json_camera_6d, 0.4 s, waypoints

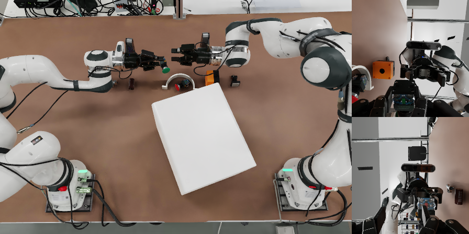R -15 -294 996, -100 -3 -1, -2 33 94, 62. L -74 -274 1033, 100 0 6, 6 -37 -93, 37. Camera 1040, -2 -35 -94
{"right": {"position": [-0.015, -0.294, 0.996], "rotation": [0.024, -0.943, 0.332, -0.018, 0.332, 0.943], "gripper": 0.062}, "left": {"position": [-0.074, -0.274, 1.033], "rotation": [-0.020, -0.927, 0.374, 0.059, -0.375, -0.925], "gripper": 0.037}}

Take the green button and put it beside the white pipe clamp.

{"right": {"position": [-0.024, -0.282, 0.999], "rotation": [0.010, -0.941, 0.339, -0.014, 0.339, 0.941], "gripper": 0.062}, "left": {"position": [-0.072, -0.280, 1.027], "rotation": [-0.024, -0.929, 0.370, 0.035, -0.371, -0.928], "gripper": 0.000}}
